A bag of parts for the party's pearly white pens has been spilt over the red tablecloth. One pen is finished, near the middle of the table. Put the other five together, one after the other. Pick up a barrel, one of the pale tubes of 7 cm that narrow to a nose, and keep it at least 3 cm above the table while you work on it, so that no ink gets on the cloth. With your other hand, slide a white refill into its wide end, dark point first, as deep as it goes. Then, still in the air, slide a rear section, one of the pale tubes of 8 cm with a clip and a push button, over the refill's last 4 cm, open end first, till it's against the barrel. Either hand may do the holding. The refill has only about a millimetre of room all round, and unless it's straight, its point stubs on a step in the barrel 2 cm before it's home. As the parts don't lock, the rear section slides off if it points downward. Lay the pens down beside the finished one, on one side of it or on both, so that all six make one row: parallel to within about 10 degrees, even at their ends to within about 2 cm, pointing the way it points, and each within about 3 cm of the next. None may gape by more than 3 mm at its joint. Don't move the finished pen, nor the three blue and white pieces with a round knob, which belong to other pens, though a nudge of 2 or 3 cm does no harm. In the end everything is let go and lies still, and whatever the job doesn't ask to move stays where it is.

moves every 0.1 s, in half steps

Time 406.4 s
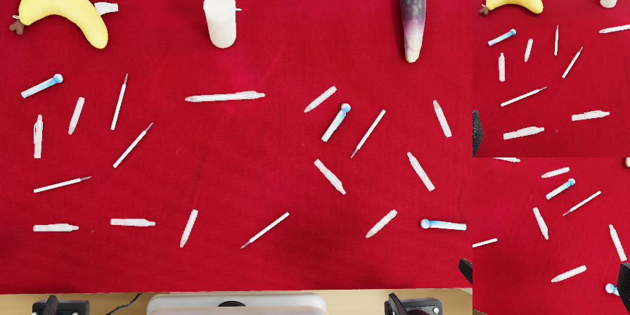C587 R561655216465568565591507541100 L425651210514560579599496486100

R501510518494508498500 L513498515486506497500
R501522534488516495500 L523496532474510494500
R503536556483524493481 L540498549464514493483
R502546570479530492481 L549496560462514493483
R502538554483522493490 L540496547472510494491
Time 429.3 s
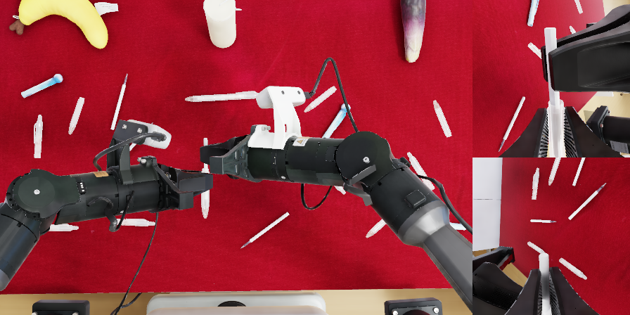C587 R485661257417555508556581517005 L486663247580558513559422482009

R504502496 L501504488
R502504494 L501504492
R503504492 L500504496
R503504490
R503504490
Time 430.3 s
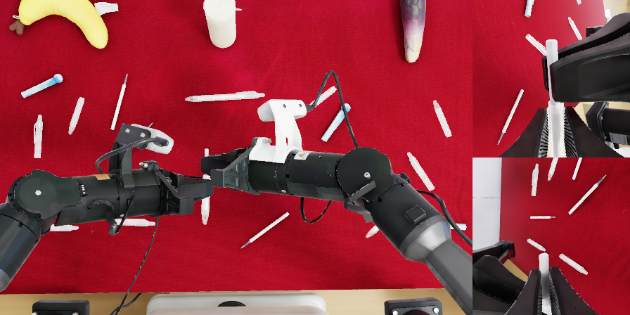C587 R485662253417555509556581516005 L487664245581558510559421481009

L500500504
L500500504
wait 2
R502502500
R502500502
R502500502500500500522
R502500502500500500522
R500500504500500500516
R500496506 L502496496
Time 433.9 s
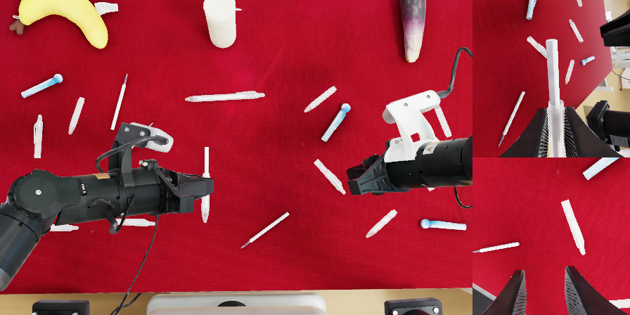C587 R543678252456590495584543533026 L487664246581558510559422481009

R559538491499492482500
R567542493502490480500
R581548495502490474500
R560538497502492480500
R562540499504492480500
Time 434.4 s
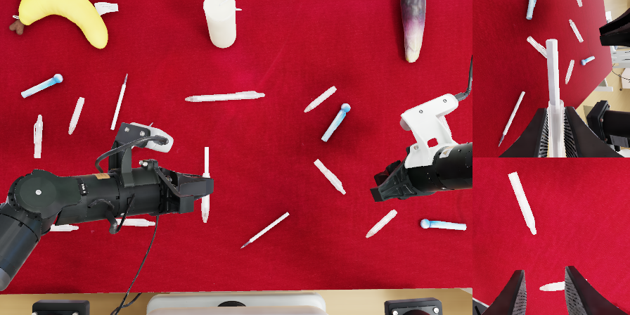C587 R557684250471595492587530540026 L487664246581558510559422481009

R568544500506490480500
R580550499506488476500
R560540499505492482500
R560542499506492480500
R564546497506490480500
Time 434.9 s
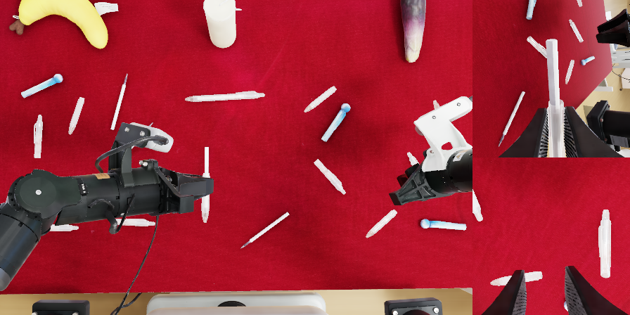C587 R568690250482598494587519545026 L487664246581558510559422481009

R570550498506490478500
R554538498505492484500
R542536499505492486500
R536534499505494488500
R534536499505494488500
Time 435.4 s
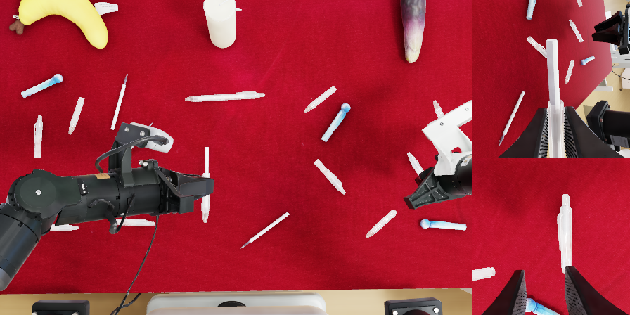C587 R579698250494600497585507552026 L487664246581558510559422481009

R530532498505494488500
R526528498503496490500
R518520497502498494500
R512520497
R508522497
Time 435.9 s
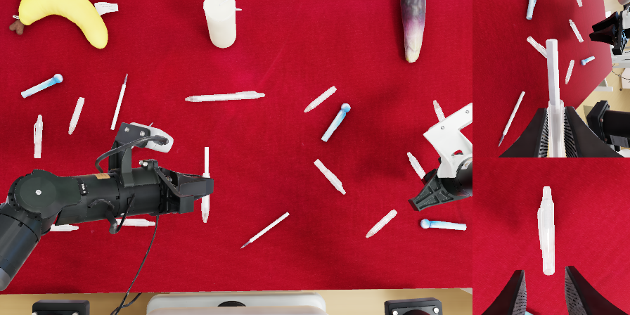C587 R583701250499600499584502554026 L487664246581558510559422481009

R508524497500500498500
R508526497
R508524497
R506518496
R504514496
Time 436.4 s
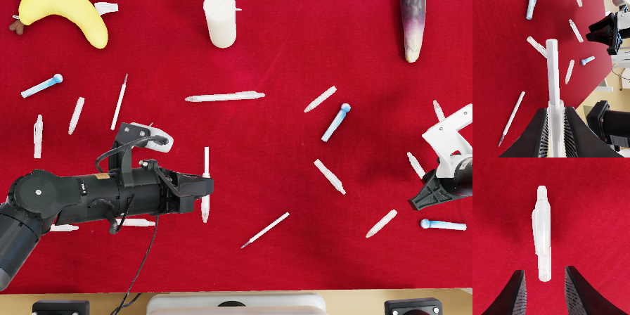C587 R584704250500600499584501555026 L487664246581558510559422481009

R502510496
R502510496
R502508496
R502508496
R502508496
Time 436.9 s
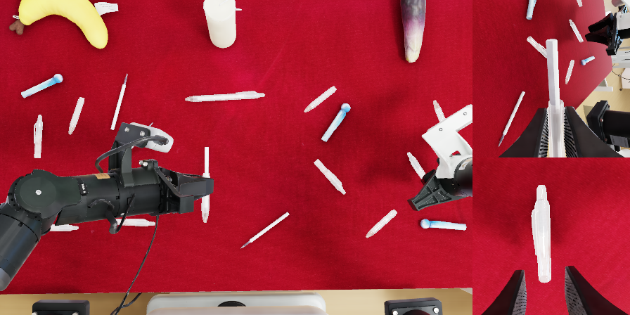C587 R584704250500600499584501555026 L487664246581558510559422481009

R502504498
R500502498
hold
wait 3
R500512500
R498524498
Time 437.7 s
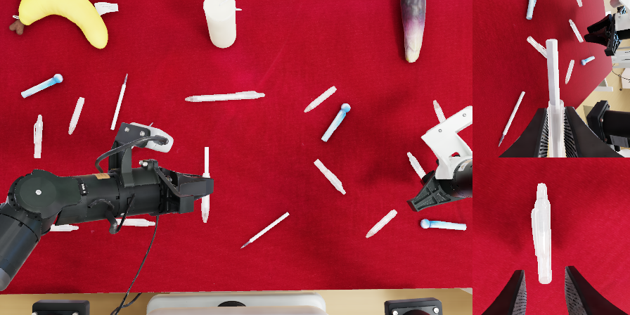C587 R584706249500600499584501555026 L487664246581558510559422481009

R498534498500500498500
R498536498
R498532500
R498528502
R498520502
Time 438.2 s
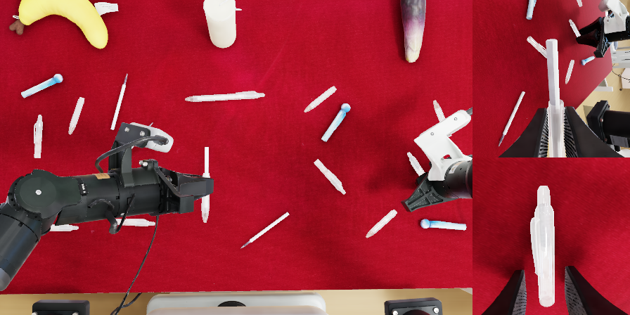C587 R584712249501600499584500555026 L487664246581558510559422481009

R500514502
R498508500
R498504500
R498502500
R498500500
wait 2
R498500500500500500474
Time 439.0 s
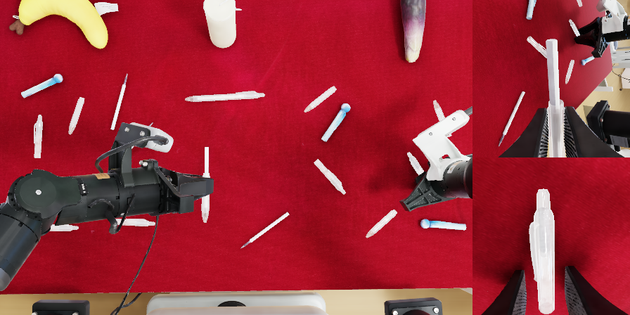C587 R584713249501600499584500555020 L487664246581558510559422481009

R498500500500500500474
R498500498500500500488
R498500498500500500491
R500500498500500500491
R500500500500500500491
R492480501498500504491
R484460505498502506491
R453438514493508513491
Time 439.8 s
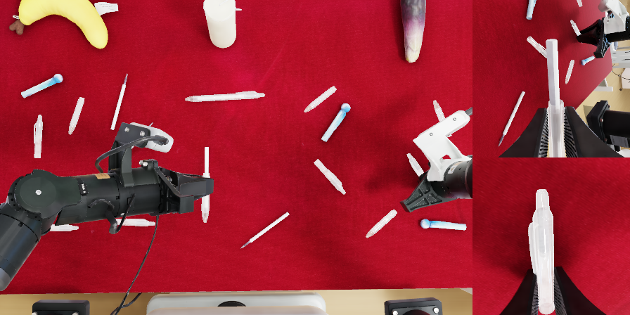C587 R584712249500600498584501554010 L487664246581558510559422481009

R426424526488514521491
R401420534486518529491
R387418535485520533491
R391428531485520531491
R399436528488518529491
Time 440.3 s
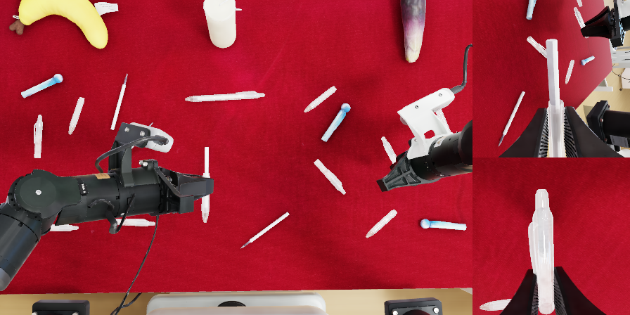C587 R565698254482598490587521544010 L487664246581558510559422481009

R410442525490516525491
R436460517493510517491
R436462517492510519491
R430460520490512521491
R416454523490514525491
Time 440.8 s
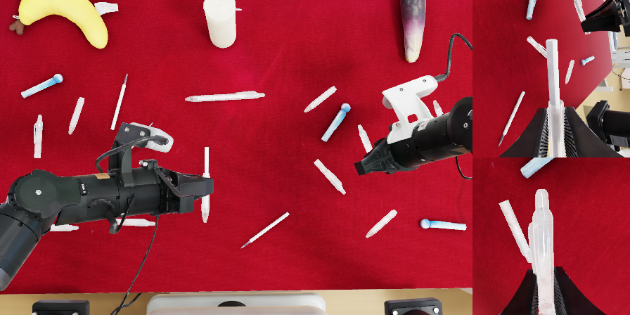C587 R551691258469594486587534535010 L487664246581558510559422481009

R436462519492510519491
R434462517494508520491
R428458518494510522491
R416452523492512523491
R434462519494508520491
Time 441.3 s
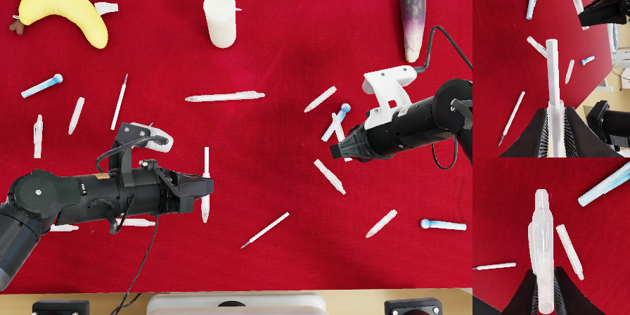C587 R538685261457589485585545527010 L487664246581558510559422481009

R434460517494508520491
R428458518494510522491
R414450521494512526491
R434460517494508522491
R432458517496508522491
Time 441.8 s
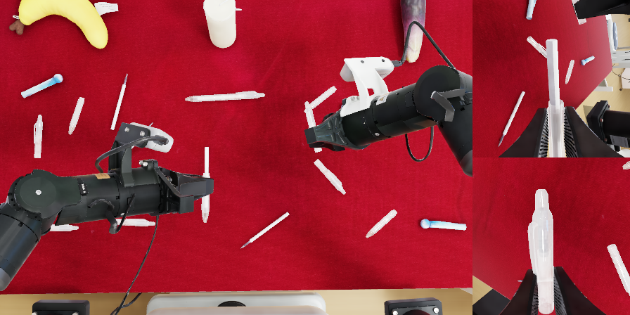C587 R526679264446583485581556519010 L487664246581558510559422481009

R426456518496510524491
R412450521496512526491
R432458517496508522491
R432458519498508522491
R428456520498510524491
